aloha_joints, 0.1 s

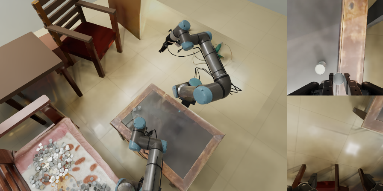R joints 46 -126 111 -96 -70 -42, 380 -533 428, 48 1 -88, -3 100 -1, 88. L joints 15 -103 127 -114 -90 -64, 220 157 169, 0 0 -100, 20 98 0, 23. Camera 51 436 1373, 23 -44 -87, -89 -46 0
[0.263, -1.793, 2.211, -1.987, -1.576, -1.112, 0.26, 0.796, -2.201, 1.935, -1.675, -1.221, -0.740, 1.00]

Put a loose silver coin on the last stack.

[0.260, -1.790, 2.208, -1.991, -1.576, -1.115, 0.00, 0.796, -2.201, 1.935, -1.675, -1.221, -0.740, 1.00]
